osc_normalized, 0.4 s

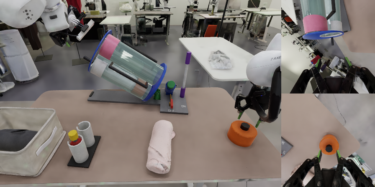R 370 -471 107, 0 1 -100, -72 -70 0, 60. L 590 247 394, 70 5 -72, -66 45 -60, 86. Camera -94 -39 568, 82 1 -57, 0 -100 -2

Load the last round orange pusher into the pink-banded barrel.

[0.000, -0.003, -0.098, 0.000, 0.000, 0.000, -0.38, 0.000, 0.000, 0.000, 0.000, 0.000, 0.000, -0.99]
